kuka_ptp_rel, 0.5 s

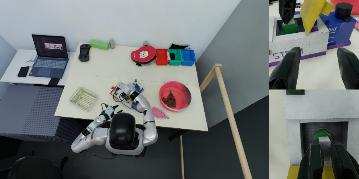R joints -89 -4 54 47 25 80 46, 348 37 95, 15 24 -96, 86 -52 0, 12. L joints 22 53 -11 -47 -37 17 -12, 224 72 110, 68 -69 -25, -71 -71 1, 42. Camera -127 -45 1083, 47 1 -88, 6 -100 2

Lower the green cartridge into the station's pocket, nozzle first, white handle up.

R: PTP_REL {A1 3.76, A2 1.80, A3 -0.56, A4 2.15, A5 -1.09, A6 -3.47, A7 -2.71}
R: GRIP(0.0)
L: GRIP(43.0)
